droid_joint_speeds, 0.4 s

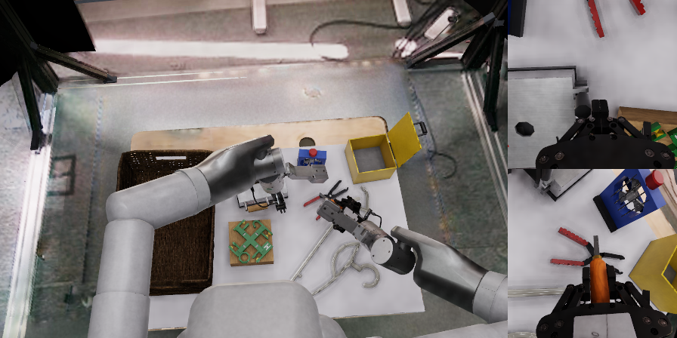R joints 35 77 -80 -119 36 20 -16, 397 -227 101, 70 29 -65, 67 -58 46, 18. L joints -84 -3 116 -60 -66 49 -31, 438 -86 70, 2 -18 -98, -99 -14 1, 0. Camera 14 -5 1238, 41 -1 -91, -7 -100 -2

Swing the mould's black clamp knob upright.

[0.11, -0.32, 0.18, -0.16, -0.36, 0.82, 0.39, 1.00, -0.07, 0.04, -0.03, -0.09, -0.03, 0.06, 0.01, 1.00]
